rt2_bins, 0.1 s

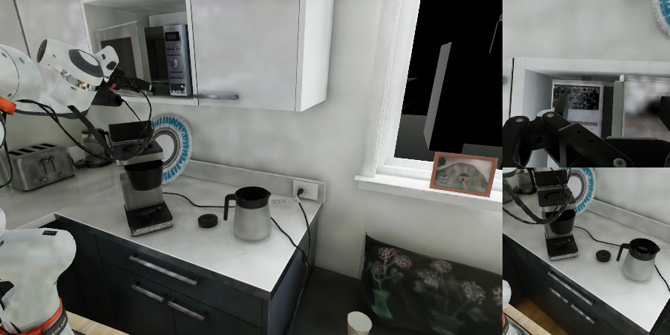R 580 53 559, 90 -20 -38, 21 98 -2, 87. Camera -294 -694 649, 87 33 -35, 35 -94 -2

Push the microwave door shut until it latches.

0 136 125 128 129 128 125 0
